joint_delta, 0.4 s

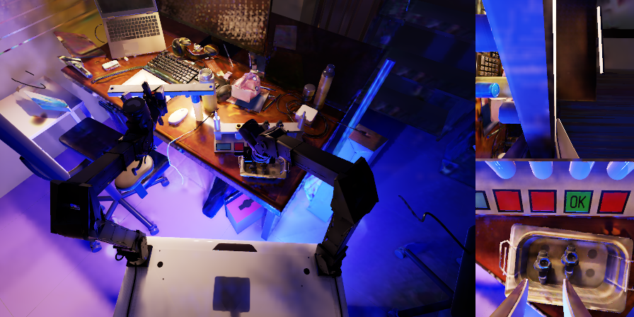R joints 40 97 76 -46 15 35, 331 -76 93, 43 5 -90, 6 -100 -3, 35. L joints -8 80 55 27 0 -89, 460 249 285, 99 -10 -1, 1 1 100, 17. Camera -177 -36 839, 56 3 -83, 5 -100 -1

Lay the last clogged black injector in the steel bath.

R480368350703584394499 L500500500500500500483
